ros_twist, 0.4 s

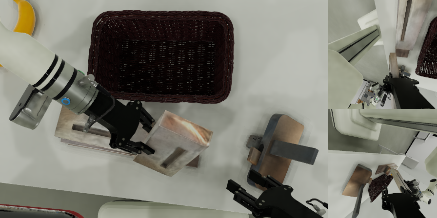R 151 -221 172, 51 75 -43, -33 63 70, 52. L 220 -57 193, -41 -61 -68, 91 -26 -31, 28. Camera 134 -200 850, 21 17 -96, 3 -98 -17

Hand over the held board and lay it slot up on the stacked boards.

right_twist: {linear: {x: 0.019, y: 0.077, z: 0.050}, angular: {x: 0.10, y: -0.37, z: 0.63}}
right_gripper: {position: 0.052}
left_twist: {linear: {x: -0.017, y: 0.044, z: 0.041}, angular: {x: 0.48, y: 0.24, z: -0.17}}
left_gripper: {position: 0.000}
